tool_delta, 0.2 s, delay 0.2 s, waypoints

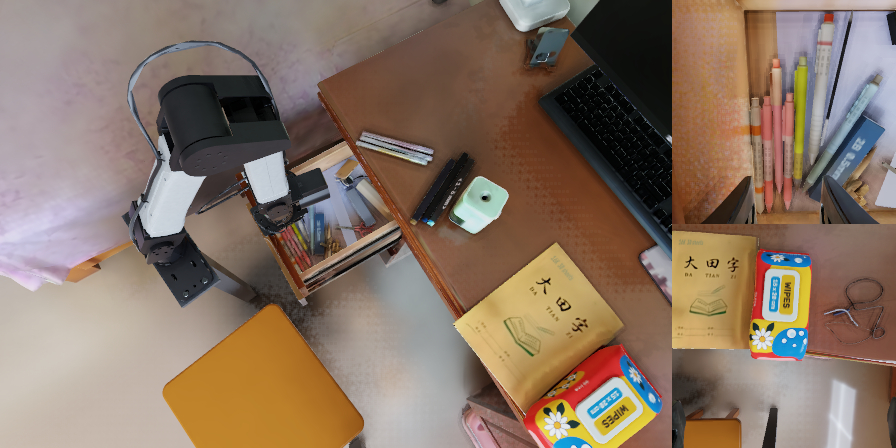R 320 455 -190, 41 86 31, 62 -1 -78, 98. L -115 921 268, -4 99 13, 86 -3 51, 34. Camera 786, 0 96 26, 100 0 0

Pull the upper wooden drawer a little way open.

R500500500 L500472499503500501501
